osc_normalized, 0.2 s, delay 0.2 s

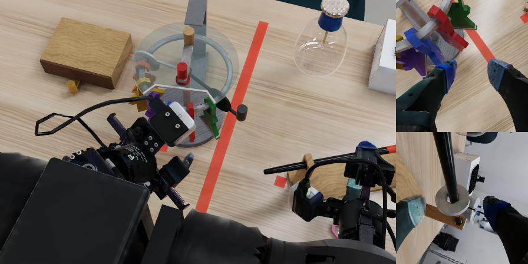R 311 -219 116, 94 5 -34, 33 15 93, 60. L 241 46 130, 67 -32 -67, -53 -84 -13, 35. Camera -49 -77 800, 43 14 -89, 31 -95 0

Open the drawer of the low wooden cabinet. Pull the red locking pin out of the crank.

[0.005, 0.057, 0.056, 0.149, 0.025, -0.020, 0.26, 0.038, 0.168, -0.030, -0.038, -0.028, 0.124, 0.20]
